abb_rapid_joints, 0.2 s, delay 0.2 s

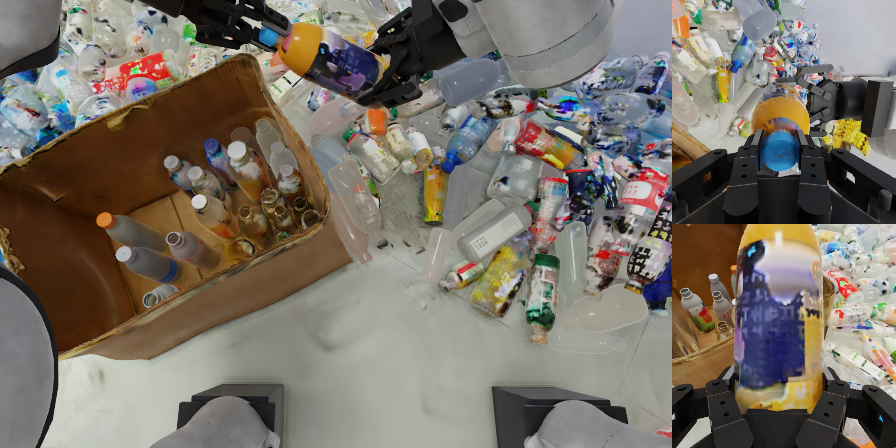R joints -5 17 31 -115 57 138 -150, 551 71 443, 2 75 -67, 100 -3 -1, 62. L joints -12 11 23 -109 -57 91 -13, 558 200 528, -9 -83 -55, -1 -55 83, 28. Camera 172 104 938, 29 2 -96, 1 -100 -1
T_ROB_R: MoveAbsJ [-4.9,16.7,31.2,-115.5,56.9,138.1,-150.4], vmax, fine, tool0;
T_ROB_R: g_MoveTo 61.8;
T_ROB_L: MoveAbsJ [-11.8,10.8,23.0,-109.1,-56.8,91.5,-13.3], vmax, fine, tool0;
T_ROB_L: g_MoveTo 27.8;

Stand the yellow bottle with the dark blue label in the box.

T_ROB_R: MoveAbsJ [-4.7,16.5,31.2,-115.4,56.8,138.2,-150.2], vmax, fine, tool0;
T_ROB_R: g_MoveTo 22.5;
T_ROB_L: MoveAbsJ [-12.6,10.0,23.6,-109.8,-56.5,92.0,-13.2], vmax, fine, tool0;
T_ROB_L: g_MoveTo 0.0;
